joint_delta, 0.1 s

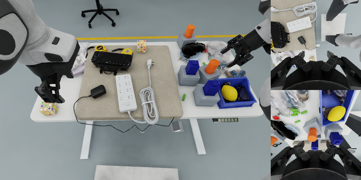R joints -8 23 -19 -90 34 98 11, 612 -408 192, 3 47 -88, -100 3 -1, 85. L joints -1 -42 0 -139 0 98 46, 333 242 316, 2 0 -100, -100 3 -2, 85. Camera 92 13 691, 54 2 -84, 4 -100 0

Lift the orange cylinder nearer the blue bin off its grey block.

R477571508597518449498500
